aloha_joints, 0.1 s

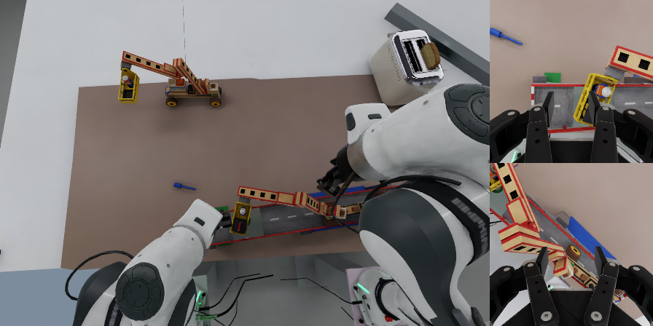R joints -52 -19 72 -85 21 82 -24, 414 -71 400, 2 6 -100, 75 -66 -3, 59. L joints -18 -50 -12 -147 -13 116 -27, 330 221 281, 28 -18 -94, 11 -97 21, 43. Camera 324 140 934, 23 -2 -97, -5 -100 1
[-0.307, -0.876, -0.202, -2.562, -0.235, 2.028, -0.478, 0.50, -0.902, -0.335, 1.252, -1.492, 0.369, 1.437, -0.426, 0.68]

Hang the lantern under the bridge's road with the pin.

[-0.246, -0.753, -0.169, -2.539, -0.254, 2.027, -0.531, 0.50, -1.038, -0.265, 1.493, -1.371, 0.306, 1.406, -0.445, 0.68]
